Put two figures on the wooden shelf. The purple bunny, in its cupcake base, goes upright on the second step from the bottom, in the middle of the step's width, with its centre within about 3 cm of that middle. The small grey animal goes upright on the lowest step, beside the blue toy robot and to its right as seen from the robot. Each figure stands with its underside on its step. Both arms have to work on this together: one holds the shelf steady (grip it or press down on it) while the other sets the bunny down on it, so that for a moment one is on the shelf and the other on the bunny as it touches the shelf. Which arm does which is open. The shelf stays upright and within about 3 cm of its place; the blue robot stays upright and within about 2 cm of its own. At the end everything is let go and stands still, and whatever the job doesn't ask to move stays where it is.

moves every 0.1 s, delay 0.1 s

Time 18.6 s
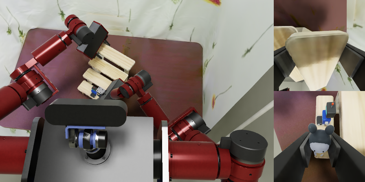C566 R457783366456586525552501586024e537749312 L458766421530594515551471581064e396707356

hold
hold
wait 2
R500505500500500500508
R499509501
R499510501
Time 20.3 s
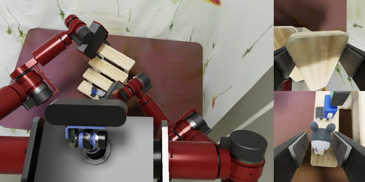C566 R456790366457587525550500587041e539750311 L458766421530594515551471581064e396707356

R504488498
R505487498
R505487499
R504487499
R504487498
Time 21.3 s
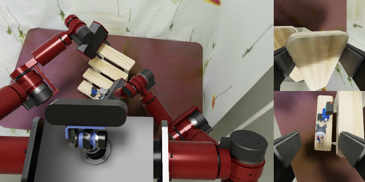C566 R460778364457587525550500587066e540750313 L458766421530594515551471581064e396707356

hold
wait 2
R498496500501500503500e500503495
R496485501503500509500e499508483
R499474506506503514500e497512468
R512469514508508517500e495514455
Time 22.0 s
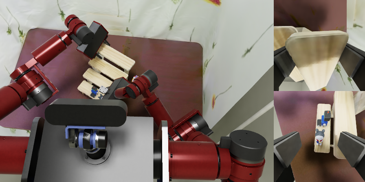C566 R460773366450581529551500586066e540751308 L458766421530594515551471581064e396707356

R533472523509513516500e495512448
R555483528509517511500e496509447
R568497525508519504500e497504452
R567505517505517499500e497501460
R546506508502511498500e498499475
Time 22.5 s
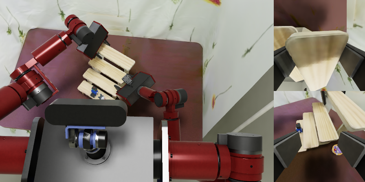C566 R485763378449564558572495569066e537756285 L458766421530594515551471581064e396707356

R517504502501504500500e499500490
R503502500
R501501499
hold
hold
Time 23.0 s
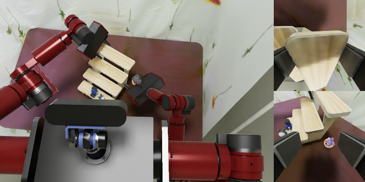C566 R493764379453563562576494564066e537756279 L458766421530594515551471581064e396707356

hold
R503508507500500501500e501500501
R513527521500501504500e505502501
R525542530499504507500e509504501
R526537523499505506500e509503500
R514518509499503502500e504502499
R503505501
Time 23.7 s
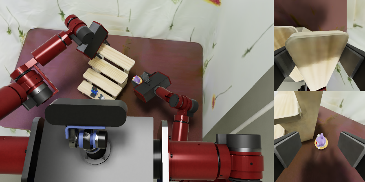C566 R501778389451559564579500561066e540757280 L458766421530594515551471581064e396707356

hold
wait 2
R499504502
R497508504
R497510504
R497510504
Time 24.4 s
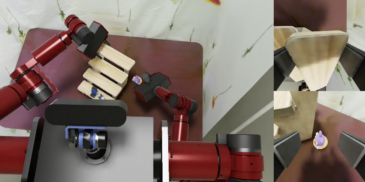C566 R501781390451559564580500560066e540757280 L458766421530594515551471581064e396707356

R496510504
R496510504
R496510505
R496510505
R496509505
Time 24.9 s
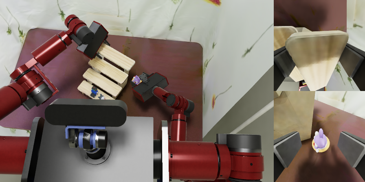C566 R499786393451559564580500560066e541757281 L458766421530594515551471581064e396707356

R496509505
R495509506
R495508506
R497504504
R498503503500499500494
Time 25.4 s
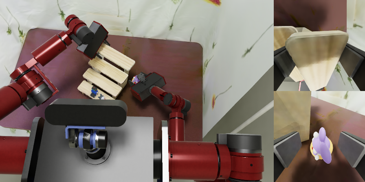C566 R497790396451559564580500560066e541757284 L458766421530594515551471581064e396707356

R497504504501499500494
R499503503501500500488
R500501500500500500488
R500500500500500500488
R500500500500500500488
